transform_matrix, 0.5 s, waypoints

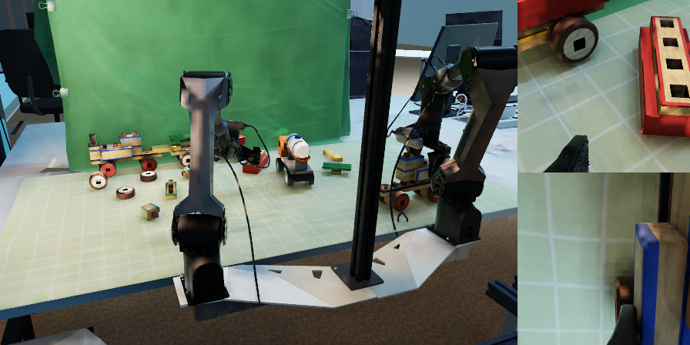R 176 -353 98, 2 -3 -100, 100 8 1, 63. L 478 78 82, 77 -48 -42, -54 -84 -3, 96. Camera -689 424 499, 88 -31 -36, -33 -94 0
right matrix: -0.080 0.997 0.017 0.176 0.996 0.080 -0.026 -0.353 -0.028 0.015 -1.000 0.098; gripper: 0.063
left matrix: 0.344 -0.538 0.770 0.478 -0.251 -0.843 -0.476 0.078 0.905 -0.030 -0.425 0.082; gripper: 0.096

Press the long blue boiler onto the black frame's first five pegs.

right matrix: -0.084 0.996 0.008 0.173 0.996 0.084 -0.030 -0.353 -0.030 0.006 -1.000 0.096; gripper: 0.051
left matrix: 0.344 -0.538 0.770 0.478 -0.252 -0.843 -0.476 0.078 0.904 -0.030 -0.426 0.082; gripper: 0.097
